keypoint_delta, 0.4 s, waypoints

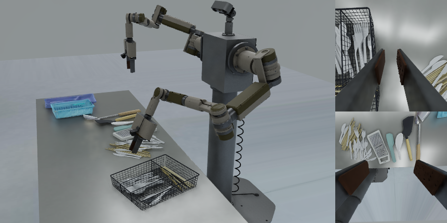R -220 496 2114, 1 100 1, -31 -1 95, 84. L -163 762 1556, -40 89 -20, -52 -4 85, 21. Camera 878, 0 34 94, 100 0 0

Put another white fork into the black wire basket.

R500500500500500500500500500 L480507648486493526478498512
